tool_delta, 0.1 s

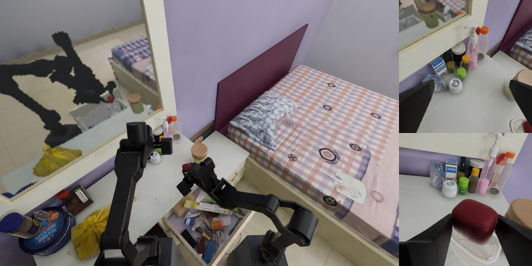R -56 739 410, -61 36 71, 72 -13 69, 41. L -197 596 450, -3 64 77, 100 0 4, 86. Camera 885, 0 77 64, 100 0 0

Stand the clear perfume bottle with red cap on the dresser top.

R490503537496506517489 L500500500500500500500
